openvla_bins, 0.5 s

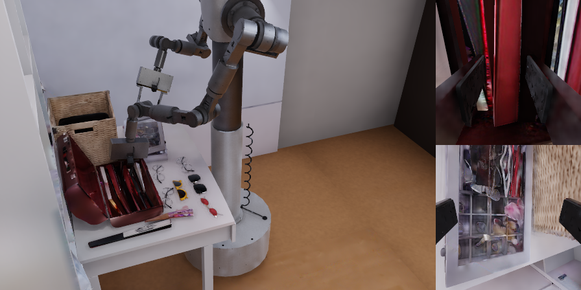R -350 -200 2236, -28 95 11, -89 -22 -40, 94. L -416 127 2038, -19 85 49, -91 3 -42, 35. Base. Camera 1303, 0 -83 -56

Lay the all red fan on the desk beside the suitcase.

128 128 128 128 128 128 255 127 129 130 128 128 128 94 128 128 128
